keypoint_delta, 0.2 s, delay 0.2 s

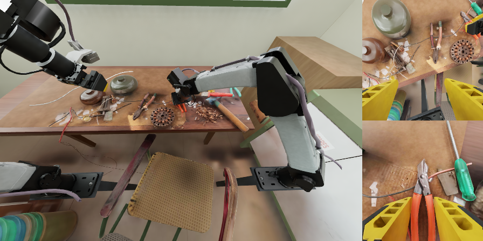R -6 445 449, -19 82 54, 94 -1 34, 37. L -328 253 324, 14 93 34, 95 -3 -30, 84. Camera 459, 1 83 56, 100 -1 0

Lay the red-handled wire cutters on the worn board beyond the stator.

R501466501525495515455497491 L500500500505500499496500502
